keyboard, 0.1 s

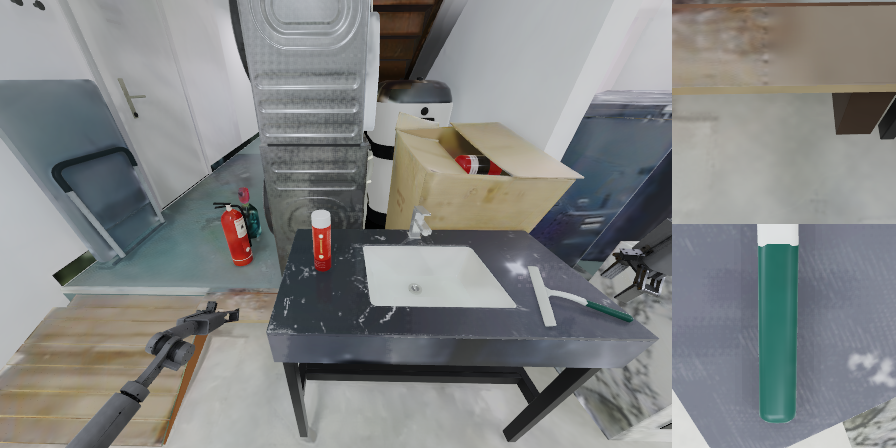R 742 469 432, -16 98 9, 48 -1 88, 80. L -415 733 561, 3 64 77, 100 -1 -4, 81. Base. Camera 560, 0 53 85, 100 0 0

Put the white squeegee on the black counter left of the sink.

R> f14 x16
